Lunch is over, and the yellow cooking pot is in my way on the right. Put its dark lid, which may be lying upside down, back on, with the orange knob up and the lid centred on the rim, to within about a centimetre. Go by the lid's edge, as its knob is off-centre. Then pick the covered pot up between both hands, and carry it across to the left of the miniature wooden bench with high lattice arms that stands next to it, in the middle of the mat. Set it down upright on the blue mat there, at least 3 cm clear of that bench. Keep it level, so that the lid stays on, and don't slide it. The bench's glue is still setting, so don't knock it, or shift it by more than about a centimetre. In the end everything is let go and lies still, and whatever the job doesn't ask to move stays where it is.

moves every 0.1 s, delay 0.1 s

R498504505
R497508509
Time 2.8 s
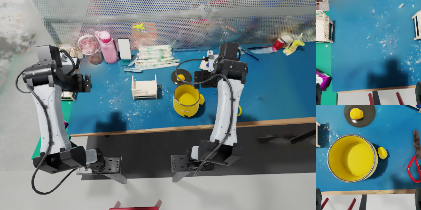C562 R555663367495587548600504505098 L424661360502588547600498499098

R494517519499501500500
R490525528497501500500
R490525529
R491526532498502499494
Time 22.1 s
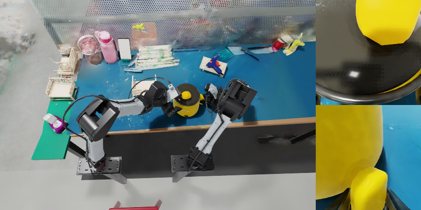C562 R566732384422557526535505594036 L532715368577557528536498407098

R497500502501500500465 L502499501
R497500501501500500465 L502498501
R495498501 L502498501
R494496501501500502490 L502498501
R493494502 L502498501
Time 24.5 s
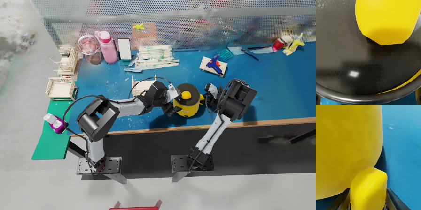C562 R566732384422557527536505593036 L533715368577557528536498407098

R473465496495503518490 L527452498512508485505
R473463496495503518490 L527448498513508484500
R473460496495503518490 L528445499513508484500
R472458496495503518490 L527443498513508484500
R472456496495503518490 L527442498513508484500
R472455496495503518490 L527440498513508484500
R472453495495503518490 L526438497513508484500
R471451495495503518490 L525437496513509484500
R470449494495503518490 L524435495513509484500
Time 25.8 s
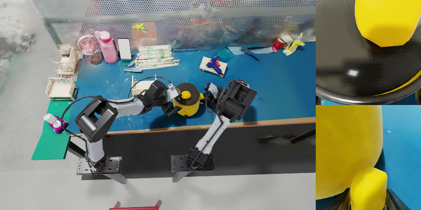C562 R566729384424558528536502593036 L532713368576558529536499407097

R456450481494504520490 L509434483512512483500
R454450479494505521490 L506434482512512482500
R452452478495505521490 L503436480513513482500
R452454477495505521490 L502437479513513482500
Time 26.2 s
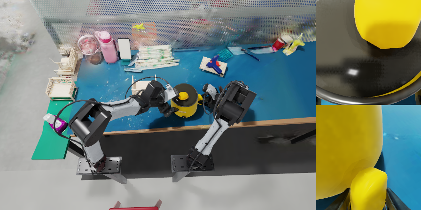C562 R562726380425559530538502593036 L527711365576560527535499406097

R450456476496505522490 L500440478513513482500
R449459475496505522490 L498443477513514482500
R448461475497505522490 L496446477513514482500
R448462475497505522490 L495448476513514482500
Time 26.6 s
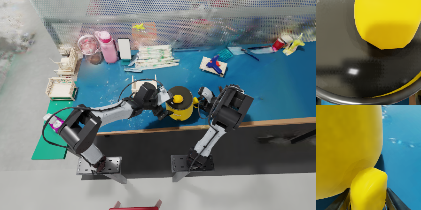C562 R555724374426559531540502592036 L520709359576560525533498405097

R447462477498504522490 L494450478513514483500
R447463479498504523490 L493452479513515483500
R446463483499502523490 L492453482513514484500
R445464485499501523490 L491455483513513484500
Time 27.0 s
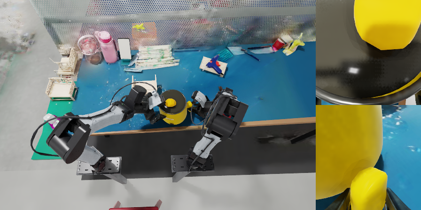C562 R546724368427560533542502591036 L510709354577560523530498405097

R444464488500499523490 L490456484513512484500
R444464490500497523490 L489458485513511484500
R444464492501496523490 L489459486512511484500
R444464493501495523490 L489461487511511485500
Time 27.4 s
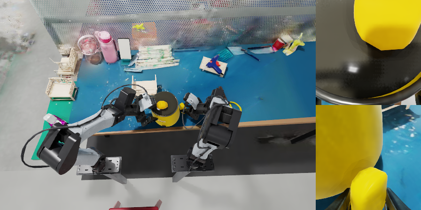C562 R536723365427560533542501591036 L500708351577559524531499405097

R444464493501494522490 L488463487511512485500
R445463495502492520490 L488466488510512486500
R445463495502491519490 L488469487510511486500
R445462496503491519490 L488471487510511487500
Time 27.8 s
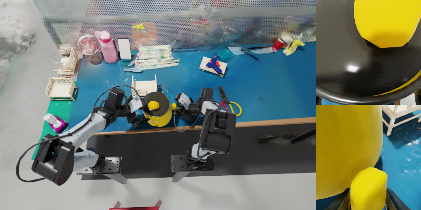C562 R525723365426559532540501591036 L490707350577559526533499406096

R446462495504490518490 L488472486510512487500
R446461497505490518490 L488473487509512488500
R447459498506489518490 L490474487510512488500
R447458499507489518490 L490475487510511488500
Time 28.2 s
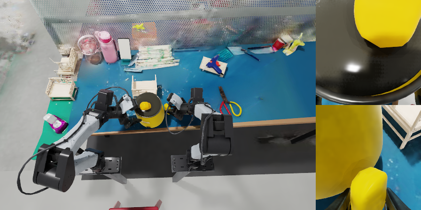C562 R515724364425559529539503592036 L480708349576559527535497406096

R447456500509489518490 L491475488511511488500
R447454502510489518490 L491476488511511487500
R447456503512488518490 L491480489511511487500
R446456505514488518490 L491483491512510487500
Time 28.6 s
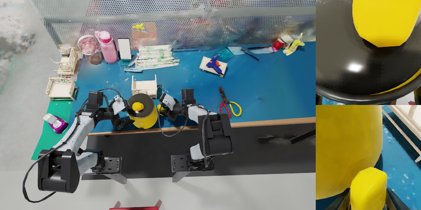C562 R506725363425560527538505592036 L471708348576558528537496407095

R449460506514488519490 L494487493511510488500
R451464506514487519490 L497492494510509488500
R456466505514486519490 L502495494509509488500
R459465506515486519490 L505494495509508488500
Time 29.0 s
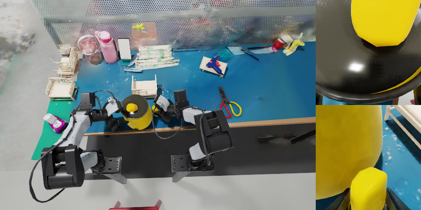C562 R499727362425560527538506592036 L465711347576558529537497407094

R463463507516486519490 L509492496510508488500
R465462508516486519490 L511491497510508488500
R469463508515487517490 L511492496508507490500
R472467505512488515490 L510496492504505491500
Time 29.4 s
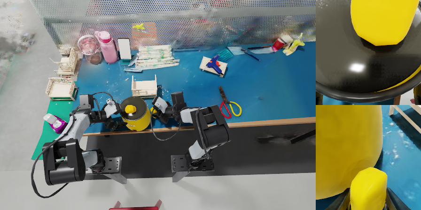C562 R498731362425560527539507592036 L463714347577557529537497407094

R477472503510490512490 L508498491502504493514
R480477503509491510490 L506500491501503495500
R483481503507492508490 L504501492501503496500
R485485503506493507490 L503502491500502496500
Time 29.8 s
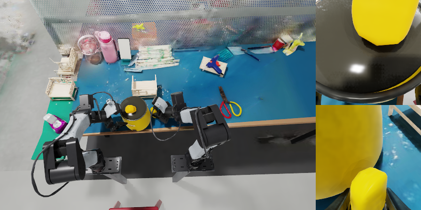C562 R498731362425560528539507592036 L463714348577556529536499407097

R487487503505494506490 L503503491499501497500
R487487502505494506490 L502503492499501497500
R489490502504495505490 L502503492
R490492502504496504490 L501504493499500498500
R492494502503496503490 L500504493
R494497502502497502490 L499505493499499499500
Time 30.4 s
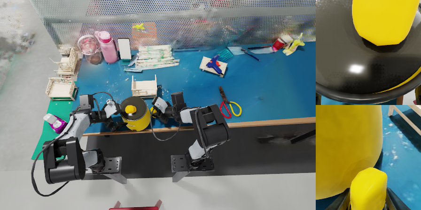C562 R498731362425560528539506592036 L463714347578556529536499407098

R494497502502497502490 L499505493
R494497502502497502490 L499505493
R494496502502497502490 L499505493
R494496502502497502490 L499504493
R494496502502497502490 L500505493
R494496502502497502490 L500504493
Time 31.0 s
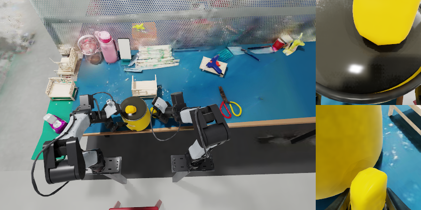C562 R497732362425560528538506592036 L463715347578556529536499407098

R495496501502498502490 L500503494
R495495501502498502490 L500502494
R496495502502498502490 L500501495
R496495502502498502490 L501501495
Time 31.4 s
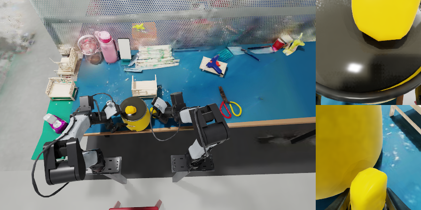C562 R497732362424560527538506592036 L463715347577556530536500407098

R497495502 L501500496
R497495502 L501500496
R497495502 L501500497
R498495502 L501500497
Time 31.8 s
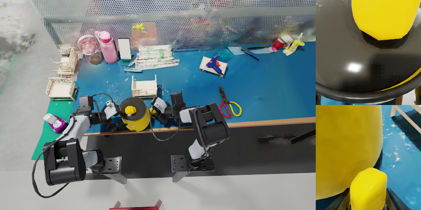C562 R497732362424559527537506593036 L463715347577556530536499407098

R498495502 L502500497
R498496502 L502500497
R498496502 L502500498
R499496502 L501500498
R499496502
R499496502
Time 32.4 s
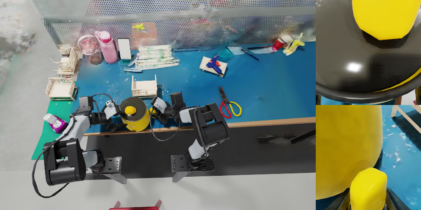C562 R496732362424559526537506593036 L463716346577556530537499407098

R499496502
R499496502
R499496502
R499496502 L497501498
R499496502 L493503495
R499497502 L495513491500493498500
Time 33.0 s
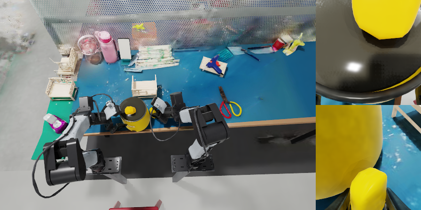C562 R496732362423559526536506593036 L462716346577556529536499407098

R500497504 L497522489500488498500
R502499505501503499490 L499522492501486499500
R503499506501504499490 L500516501502486499500
R503499506500504499490 L501514505500486500500
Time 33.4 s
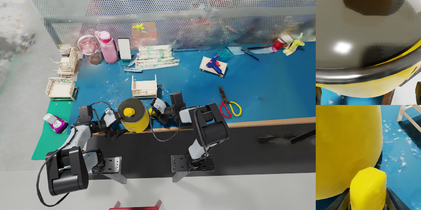C562 R495731361422558524533506594036 L462722340576554536544497410098

R503499506501504499490 L502513507500487500500
R503499506501503499490 L501511508500488501500
R502499506501503499490 L500509507500489500500
R502499506501503499490 L499506507500491500500
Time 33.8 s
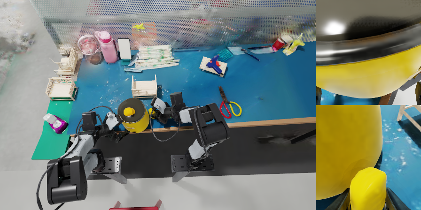C562 R495731361422558524533507594036 L464727340573554543552497415098

R502499506501503499490 L500502510501493500500
R502499506501503499490 L501499513502494501500
R502499506501503499490 L502496514503495501500
R502500505 L502493514505497501500
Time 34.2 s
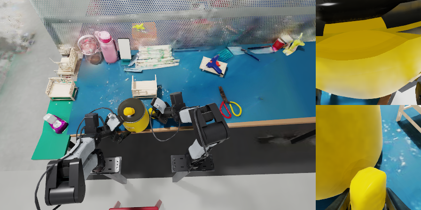C562 R495731361422557524534507594036 L465728340571554545556495418098

R502500504 L502493512505498500500
R502500504 L502493511505499500500
R502500503 L501493509505499500500
R502500503 L501493508505500500500
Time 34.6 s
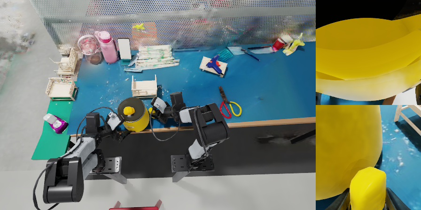C562 R495731361422557525535507593036 L465729341570555546558495419098

R502500502 L501493508505500500500
R502500502 L501493508505500500500
R502500502 L501493508505500500500
R502500502 L501494507505500500500
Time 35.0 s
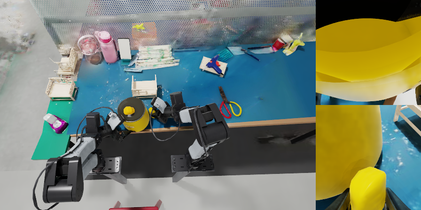C562 R495731362422557525535507593036 L465729342570555546558495419098

R501501502 L501494506504500500500
R501500501 L501494505504500500500
L501494504504501500500
L500495504503501500500
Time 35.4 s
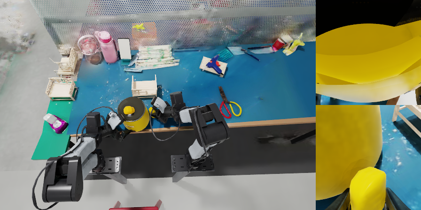C562 R496731362422558526536507593036 L465729342569555547559496419098

L500495503503501500500
L500495503503501500500
L500495503
L500496503
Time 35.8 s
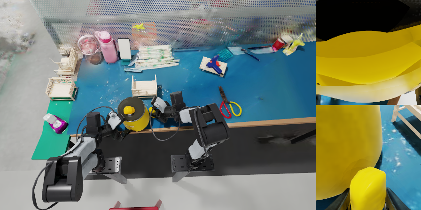C562 R496731362423558526536506593036 L465728342569554548559496419098

L500496503
L501496502
L501496502
R501502499 L501496502
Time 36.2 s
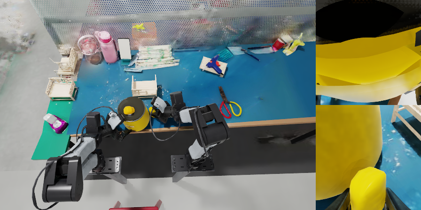C562 R496730362423558527536505593036 L465728343569554548559497419098

R500502499 L501496502
R500502499 L501496502
L500497502
R500502499 L500497502
L501498501
R500502499 L501498501
R500502499 L500498501
L500498501
R500502499 L500498501
R500501499
R500501498
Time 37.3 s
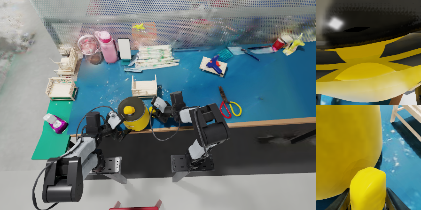C562 R496730363423558527536505593036 L465727343569553548558498419098

R500501498
R500501498
R500503498
R500504498
R500506498
R501507498
R501507498
R501507497
R501506497499500499514
R501506497499500499512
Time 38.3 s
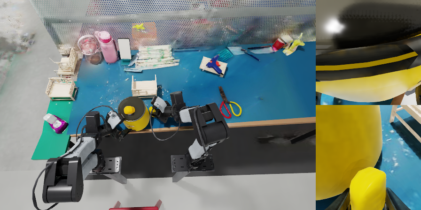C562 R496731363423557527536505593036 L465727343569553549558498419098

R501506497499500499511
R501508494497499499500 L500505497
R501509494497499499500 L500505497
R501508494497499499500 L500505498
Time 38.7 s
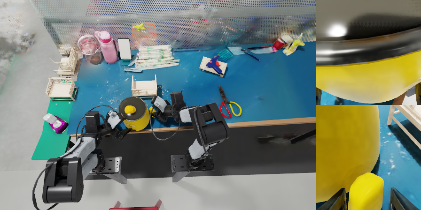C562 R496730364423556529536503593047 L465726344570552549558499418098

R501508493496500499500 L500505497
R501507493496500499500 L500505497
R501507492496500499500 L500505497
R501507493496500499500 L500505497
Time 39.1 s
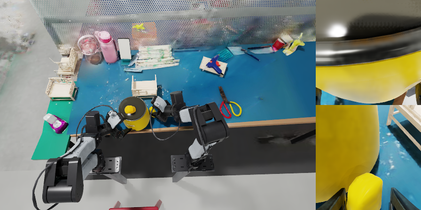C562 R496730364422556529536502593047 L465726344570552549558499418098

R501507493496500499500 L500505497
R501507493496500499500 L500504497
R501506493497499499500 L500504497
R501505494 L499504497
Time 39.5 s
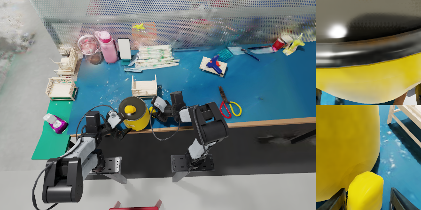C562 R496731364423557528536503593047 L465726344570552549558499419098

R501504494 L499504497
R501504494 L499504497
R501503494 L500504497
R500502496 L500504497
L500504497
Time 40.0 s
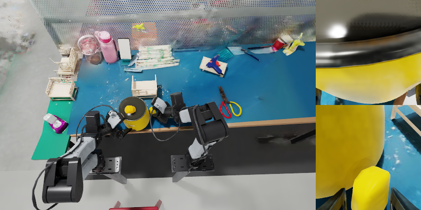C562 R496732362423558527536505593047 L465726344570552549558499419098

L499504497
L499504497
L499504497
L500504497
R500498501 L500504497
R500498502 L499504497
R500498502 L500504497
R500498502 L500504497
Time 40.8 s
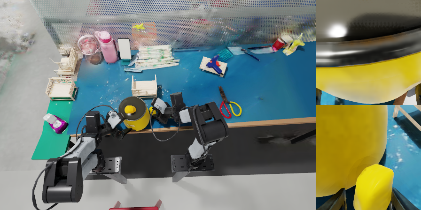C562 R496733362423558526535506593047 L465726344570552549558500419098

R499498503 L499504497
R500497503 L499504497
R500497503 L499503497
R500497504 L499502497
R500496505 L498500496497500501500
R500495505501501500500 L497498496496500501500
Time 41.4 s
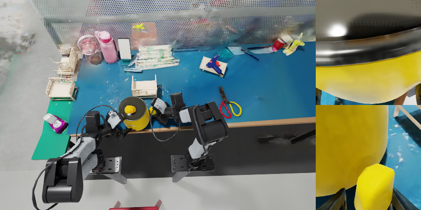C562 R496733362423558525535506593047 L465726344570552549558500419098

R500494506 L497496497493499505500
R500494507501501500500 L497493501492499507500
R500494508 L496493503493498508500
R500493508 L496493504495498507500
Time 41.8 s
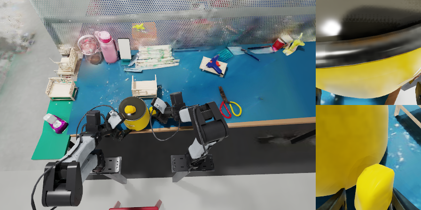C562 R496733362423559524535507593047 L465726342568558545557496418098

R500493508 L496494504498498505500
R500493508 L496494505500498504500
R500493508503501500500 L496494505501498503500
R500493508503501500500 L496494506501498503500
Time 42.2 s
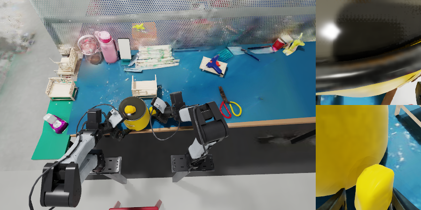C562 R496733362423560523535508593047 L465726342566562542558495418098

R500494508503501500500 L496494506502499502500
R500494508503502501500 L496494507502498502500
R500494508504502501500 L496495507503498502500
R500494507504501501500 L497495506503499501500
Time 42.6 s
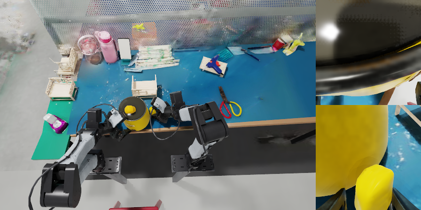C562 R496733362423560523535509593047 L465726341566563541557494418098

R500494507504501501500 L497497506503498501500
R501496505 L498498504
R501498503 L499498504
L499499503
